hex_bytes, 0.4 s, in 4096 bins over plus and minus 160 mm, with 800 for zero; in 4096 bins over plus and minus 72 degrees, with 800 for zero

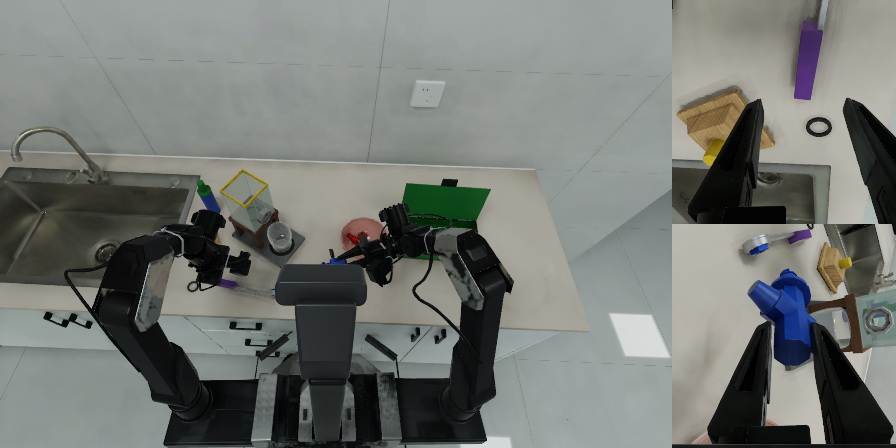R 28 824 389, -91 40 -13, -42 -78 47, 20. L -306 872 382, 2 99 13, -15 13 -98, 49. Camera 981, 1 85 52, 100 -1 0

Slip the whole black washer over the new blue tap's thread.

800800800800800800FFF5E18388A77BE7F4831852
